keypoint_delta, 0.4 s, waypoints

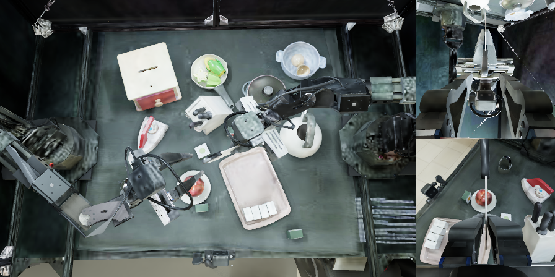R 53 702 148, -62 70 -36, -50 0 87, 2. L -37 624 97, 81 35 48, -51 0 86, 33. Camera 925, -1 97 24, 100 1 0

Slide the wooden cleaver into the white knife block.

R500500500498500504503500496 L529511516502499496498499504
